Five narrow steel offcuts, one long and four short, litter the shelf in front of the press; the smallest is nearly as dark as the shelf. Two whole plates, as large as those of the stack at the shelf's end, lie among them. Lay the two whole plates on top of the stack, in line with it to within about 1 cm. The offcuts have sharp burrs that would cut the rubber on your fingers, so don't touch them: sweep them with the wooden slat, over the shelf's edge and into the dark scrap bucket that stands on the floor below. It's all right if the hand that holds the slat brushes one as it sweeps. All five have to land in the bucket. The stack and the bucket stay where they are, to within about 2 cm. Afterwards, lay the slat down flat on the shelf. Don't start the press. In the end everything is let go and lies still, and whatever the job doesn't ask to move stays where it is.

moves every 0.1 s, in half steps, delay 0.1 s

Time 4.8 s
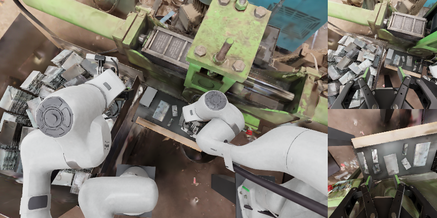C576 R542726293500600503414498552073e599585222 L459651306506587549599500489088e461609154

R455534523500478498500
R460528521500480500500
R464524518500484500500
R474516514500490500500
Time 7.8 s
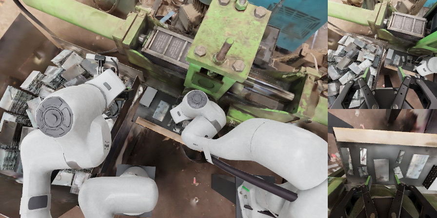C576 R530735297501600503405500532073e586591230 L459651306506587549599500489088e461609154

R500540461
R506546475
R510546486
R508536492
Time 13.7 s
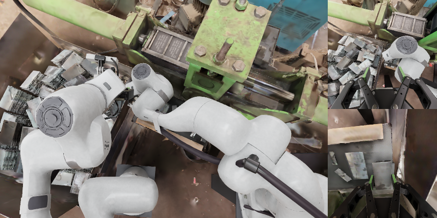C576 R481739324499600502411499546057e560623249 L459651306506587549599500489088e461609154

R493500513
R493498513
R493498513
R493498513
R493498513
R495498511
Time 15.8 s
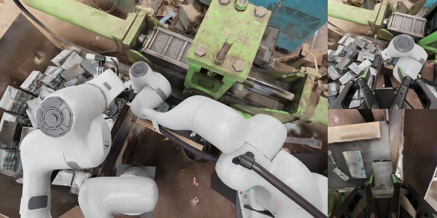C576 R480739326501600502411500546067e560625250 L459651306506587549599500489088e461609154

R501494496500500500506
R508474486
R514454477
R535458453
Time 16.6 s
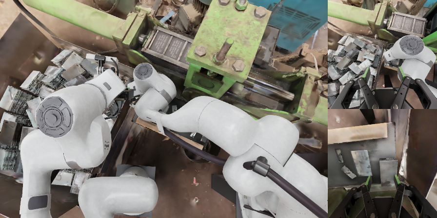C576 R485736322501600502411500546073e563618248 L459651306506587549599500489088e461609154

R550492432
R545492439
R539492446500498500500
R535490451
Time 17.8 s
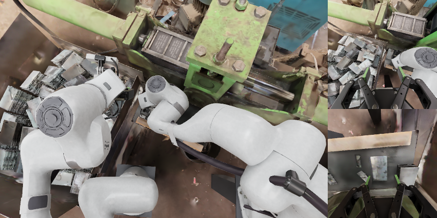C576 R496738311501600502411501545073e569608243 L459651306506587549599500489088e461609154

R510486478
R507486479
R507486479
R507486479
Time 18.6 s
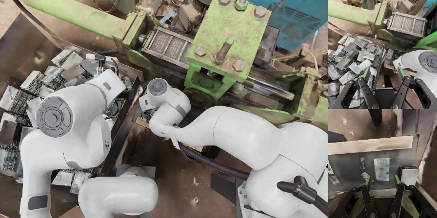C576 R497736307501600502411500545073e571605241 L459651306506587549599500489088e461609154

R501502504
R499504506
R497504505
R495504503
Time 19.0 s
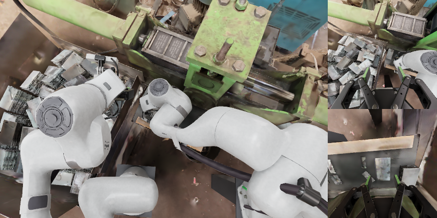C576 R498735307501600502411500545073e571604240 L459651306506587549599500489088e461609154

R495504503
R495504503
R495504503
R495504503
R495504503
R497522503
R498538501
R498538501
R498544500
R496540499
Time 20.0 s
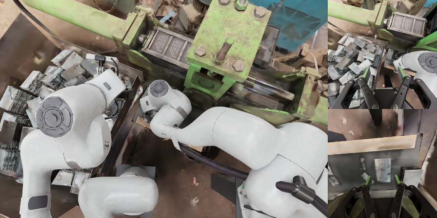C576 R498739307501600502411500545073e570606241 L459651306506587549599500489088e461609154

R496536499
R496526499
R494522500
R494520500
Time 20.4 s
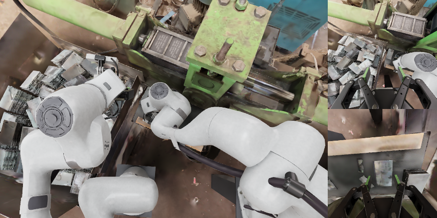C576 R499743307501600502411500545073e568608242 L459651306506587549599500489088e461609154

R494520500
R494522500
R494524500
R494520500
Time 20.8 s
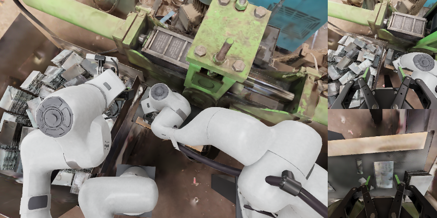C576 R499746307501600502411500545073e568609243 L459651306506587549599500489088e461609154

R492514500
R491510502
R491506502
R491504502
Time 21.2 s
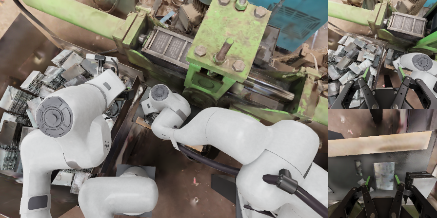C576 R499747307501600502411500545073e567610243 L459651306506587549599500489088e461609154

R491504502
R491504502
R494504500
R498504501
hold
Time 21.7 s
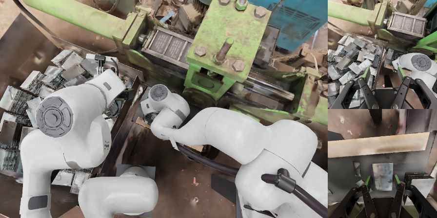C576 R498747307501600502411500545073e567610243 L459651306506587549599500489088e461609154

hold
hold
hold
hold
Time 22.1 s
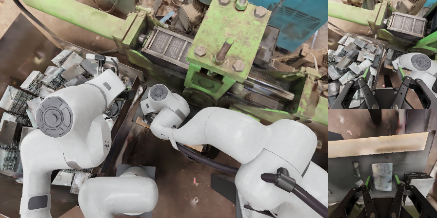C576 R497748307501600502411500545073e567611243 L459651306506587549599500489088e461609154

hold
hold
hold
hold
R502500499498498500474
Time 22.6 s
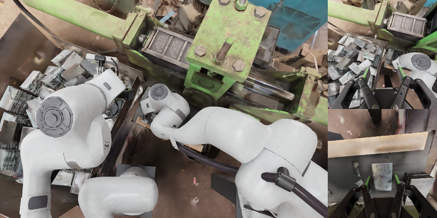C576 R497748307501600502411500545073e567610244 L459651306506587549599500489088e461609154

R502498499498498500474
R502498499500498500475
R503500495500498500491
R503474495500498500491
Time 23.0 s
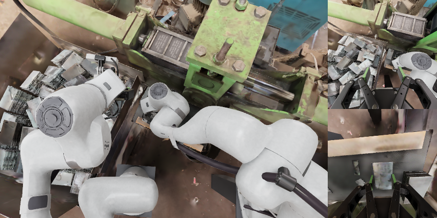C576 R497746308501600502411500546056e567610244 L459651306506587549599500489088e461609154

R503448495500498500491
R495414503
R486380513
R467390533
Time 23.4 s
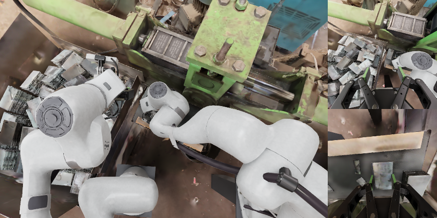C576 R496742309501600501411501546056e568610244 L459651306506587549599500489088e461609154

R450414549
R442448557502500500490
R437476562
R437494562
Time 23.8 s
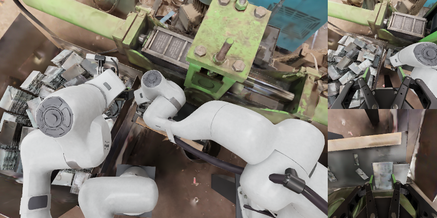C576 R491732314501600501411500546056e568609244 L459651306506587549599500489088e461609154

R438502556
R447500546
R456502536
R464500528
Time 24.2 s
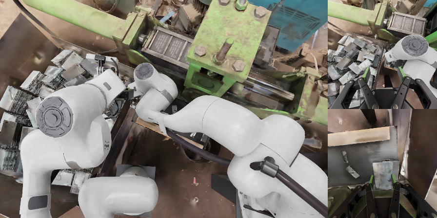C576 R485734322501600501412501547056e564617248 L459651306506587549599500489088e461609154

R469500523502500500490
R473498518
R476492512
R481494510
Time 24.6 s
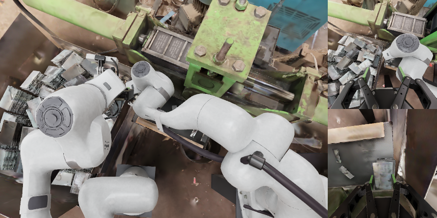C576 R482737325502600501412501547056e562622250 L459651306506587549599500489088e461609154

R484494504
R487498503
R487496503
R485494502
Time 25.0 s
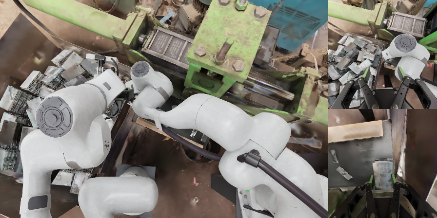C576 R482738325502600501412501547056e562624251 L459651306506587549599500489088e461609154

R485494502
R485494502
R485494502
R485494502
R487494501
R491494502
R496494501
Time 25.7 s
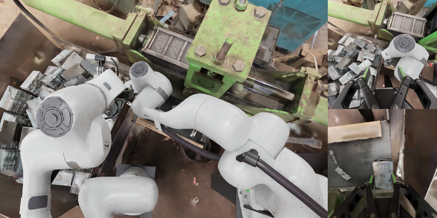C576 R480738326501600502412500547056e561624251 L459651306506587549599500489088e461609154

R498494500
R502494500
R502494499
R502496499
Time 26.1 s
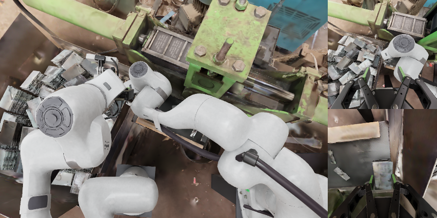C576 R479738326501600502412500547056e561625251 L459651306506587549599500489088e461609154

R502496499
R502496499
R502496499
R503496497
R503496497
R503496497
R503494497498500500517
R503494497498500500517
R502492499500500500517
R502492499500500500506
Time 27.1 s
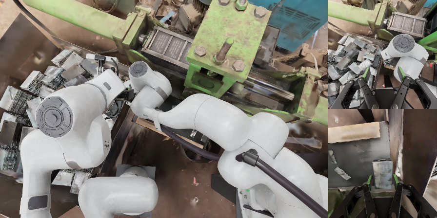C576 R479737326501600502412500547073e561624251 L459651306506587549599500489088e461609154

R510474494500504500500
R518456488498508500500
R538460473498524500500
R559468457498536500500
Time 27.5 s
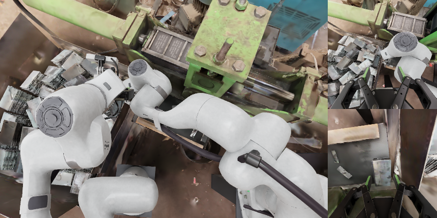C576 R479733326501600502413500549073e562622250 L459651306506587549599500489088e461609154

R572484444498546501500
R575494435500550502500
R563498432499552504500
R549500428499552504500
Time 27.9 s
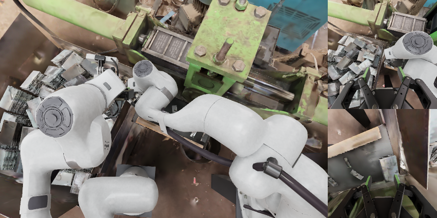C576 R487730321502600501426501568073e566614247 L459651306506587549599500489088e461609154

R533498428499552504500
R522498431499554506500
R513500433500554506500
R508500436500554508500
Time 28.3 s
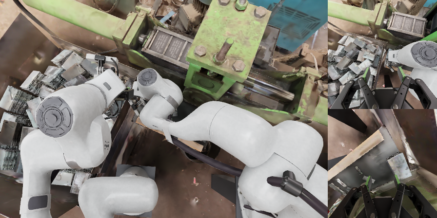C576 R491729311504600501449501586073e568608241 L459651306506587549599500489088e461609154

R508500436500554508500
R508500436498554508500
R508500438499556506500
R507498440499556506500
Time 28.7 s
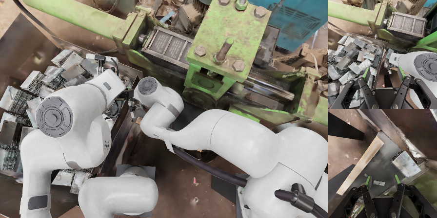C576 R491729304503600501471500596073e568605237 L459651306506587549599500489088e461609154

R505498439500556508500
R505498439500554508500
R505498439500554508500
R507498440498554508500
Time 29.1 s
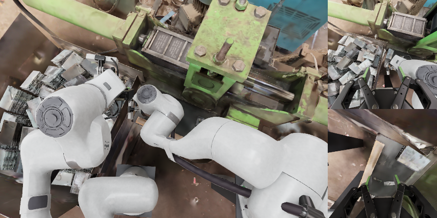C576 R491729296503600501502499600073e569602233 L459651306506587549599500489088e461609154

R508498454498540508500
R508498461498536508500
R507498465500532508500
R507498467500532508500
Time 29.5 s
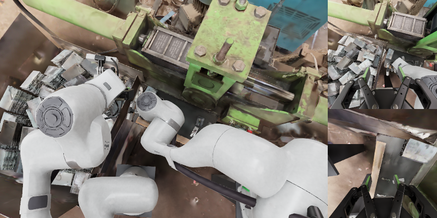C576 R491729290503600501519499598073e570600230 L459651306506587549599500489088e461609154

R506498469498526508500
R506498470499524506500
R505498472499524506500
R505498472499524506500
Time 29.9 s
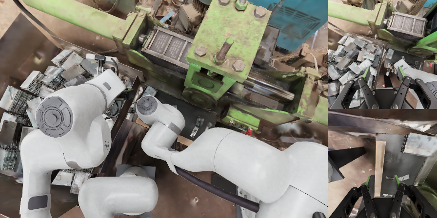C576 R491728287503600501532498595073e570599228 L459651306506587549599500489088e461609154

R504498470498524508500
R504498476498518508500
R504498483498512508500
R507498489498508508500
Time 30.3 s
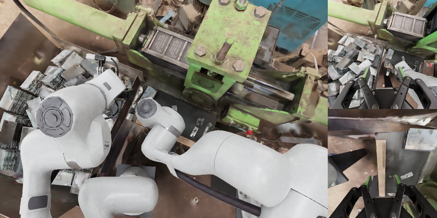C576 R490728284503600501539498592073e570598227 L459651306506587549599500489088e461609154

R506500491498506508500
R504500491500504506500
R504500491500504506500
R504500491499504506500
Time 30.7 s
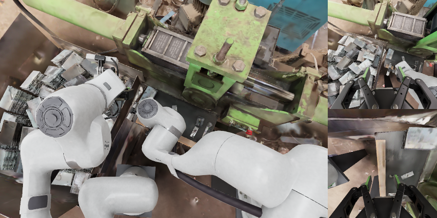C576 R491728284502600501541499591073e571598226 L459651306506587549599500489088e461609154

R504498493
R503498497
hold
hold
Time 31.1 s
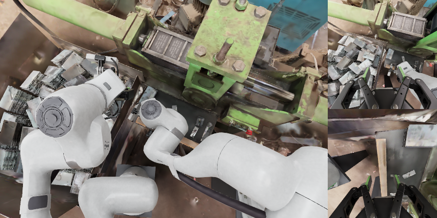C576 R491728283500600500543500590073e572597225 L459651306506587549599500489088e461609154

hold
hold
hold
hold
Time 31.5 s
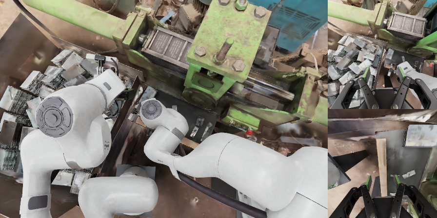C576 R491728283500600500542500591073e572597225 L459651306506587549599500489088e461609154

hold
hold
hold
R500524502500500500478
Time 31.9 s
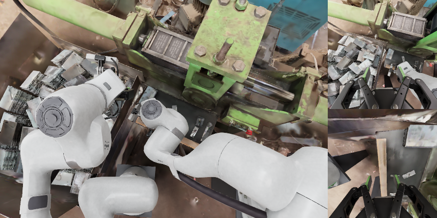C576 R491728283500600500542500591073e572597225 L459651306506587549599500489088e461609154

R500546500500498500478
R500546500500498498480
R500558502
R496558501
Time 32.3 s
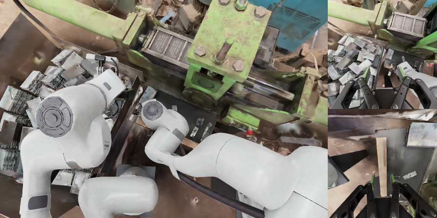C576 R492731283500600500542500591051e571598226 L459651306506587549599500489088e461609154

R493556502
R493548502
R493542502
R493536502
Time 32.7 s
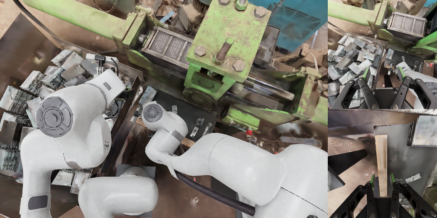C576 R493738282500600500541499591051e568600227 L459651306506587549599500489088e461609154

R491532504
R491528504
R491528504
R491530504
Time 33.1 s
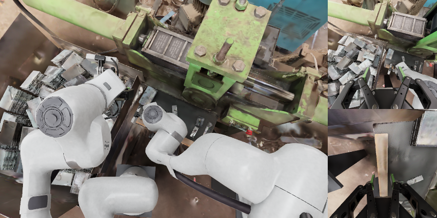C576 R493740282501600501541499591051e566602227 L459651306506587549599500489088e461609154

R491528504
R492524506
R492520506
R490516506
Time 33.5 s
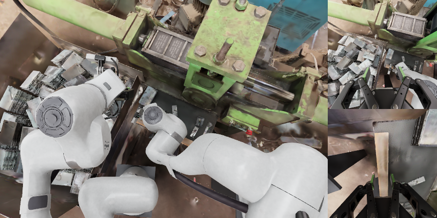C576 R493742282501600501541499591051e566602227 L459651306506587549599500489088e461609154

R490514506
R490514506
R492512506
R492510508
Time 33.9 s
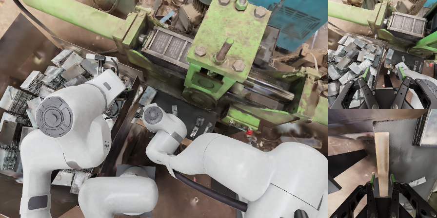C576 R493743282500600500541500591051e565603228 L459651306506587549599500489088e461609154

R492506506
R495502503
hold
hold
